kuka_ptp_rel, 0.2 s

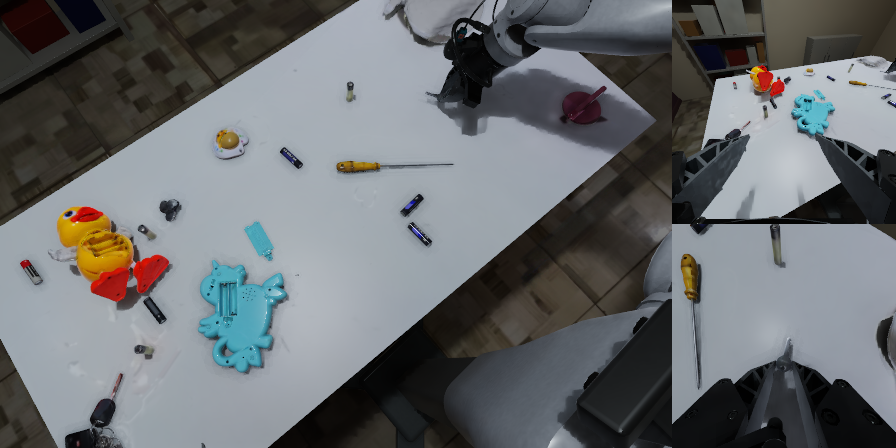R joints 50 -25 -72 -98 80 38 26, 438 -321 40, 29 24 -93, 63 -77 -1, 18. L joints -2 55 5 -129 -63 25 -45, 254 390 146, 75 -33 -57, -40 -92 1, 83. Camera 211 157 747, 23 -20 -95, -66 -75 0

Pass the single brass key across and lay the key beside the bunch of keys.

R: PTP_REL {A1 -0.44, A2 -2.90, A3 2.85, A4 -1.37, A5 -0.51, A6 0.13, A7 -1.04}
R: GRIP(6.4)
